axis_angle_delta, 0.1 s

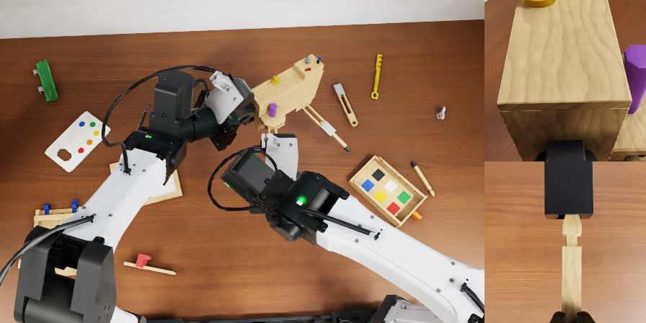R 261 -43 185, 51 -3 -86, -4 -100 1, 7. L 409 5 196, 44 -78 -45, -87 -49 0, 14. Camera 27 32 896, 37 -2 -93, -5 -100 0

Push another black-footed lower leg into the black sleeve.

right position: 0.2 0.0 0.3; rotation: -0.16 -0.93 -0.33 0.9; gripper: 0.0
left position: -0.2 -0.2 0.0; rotation: -0.34 0.15 -0.93 1.1; gripper: 0.0
